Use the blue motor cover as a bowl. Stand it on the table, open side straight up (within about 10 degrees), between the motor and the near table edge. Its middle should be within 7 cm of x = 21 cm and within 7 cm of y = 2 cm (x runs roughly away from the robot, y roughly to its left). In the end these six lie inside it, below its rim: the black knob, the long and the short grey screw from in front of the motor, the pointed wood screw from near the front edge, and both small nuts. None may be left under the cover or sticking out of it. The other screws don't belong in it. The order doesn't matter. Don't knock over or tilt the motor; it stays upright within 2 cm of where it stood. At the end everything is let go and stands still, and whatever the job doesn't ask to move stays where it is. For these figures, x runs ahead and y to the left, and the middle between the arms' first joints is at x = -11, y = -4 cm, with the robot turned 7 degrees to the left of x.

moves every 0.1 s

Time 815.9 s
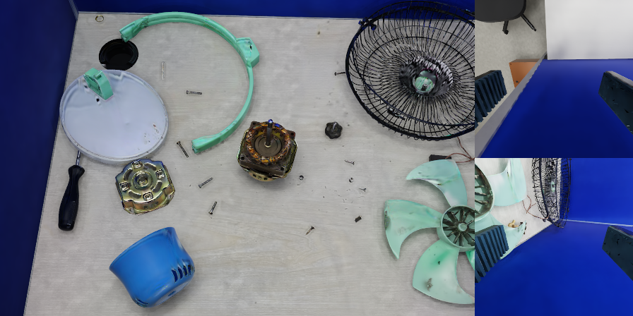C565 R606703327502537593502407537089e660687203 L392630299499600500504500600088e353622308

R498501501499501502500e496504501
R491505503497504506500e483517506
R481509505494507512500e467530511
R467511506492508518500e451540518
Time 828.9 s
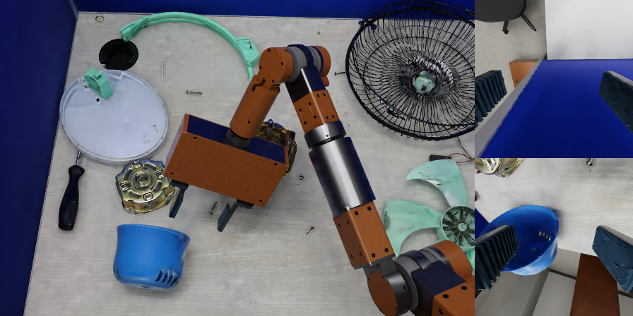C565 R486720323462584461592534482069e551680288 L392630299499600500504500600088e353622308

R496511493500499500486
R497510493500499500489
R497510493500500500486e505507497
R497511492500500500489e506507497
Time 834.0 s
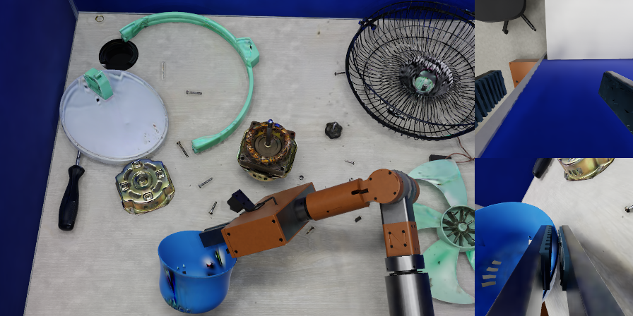C565 R491723317417556496542567561006e567707248 L392630299499600500504500600088e353622308

R525497498522498506496e512509467
R526497497521499504496e512508468
R527496496521499503496e511506468
R526496495520499501496e510504470
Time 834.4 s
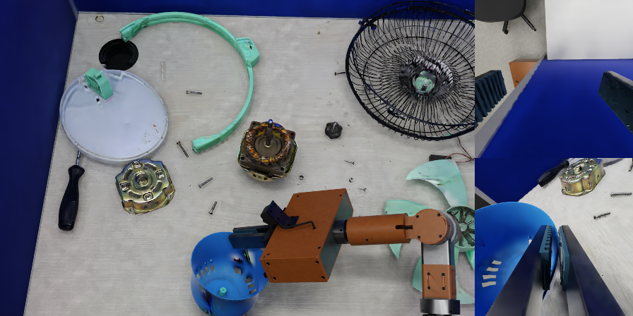C565 R502721316414550512537544582006e571710234 L392630299499600500504500600088e353622308

R524496495518499500496e510503472
R522496495517499499496e509502475
R520496495515500498496e508501477
R516496494512500499496e507500480
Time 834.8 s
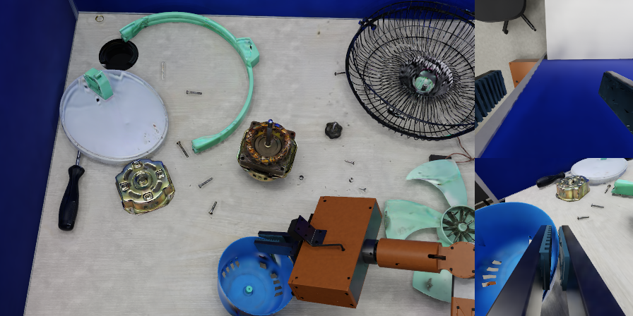C565 R511719314415548524537521590006e574711224 L392630299499600500504500600088e353622308

R513497495510499499496e505500485
R510498497507499498496e504500490
R505498498503500499496e502500494
Re501500497
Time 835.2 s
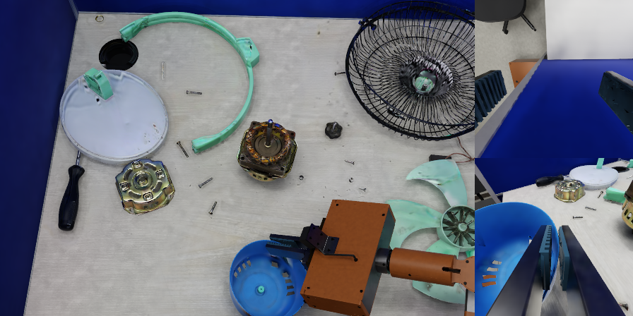C565 R515718313416547527537513592006e576711220 L392630299499600500504500600088e353622308

hold
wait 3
R499503500502499500496
R498507500503499500496
R498509499502499500496
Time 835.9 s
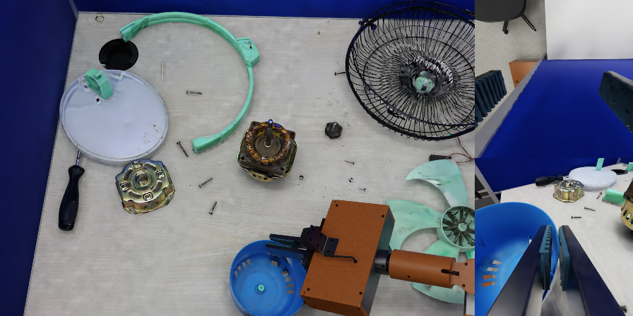C565 R514719314416546528536510593006e576711219 L392630299499600500504500600088e353622308

R497508498502498500496
R498504499502499500523
R500501500501500500523
R500496499500500500516
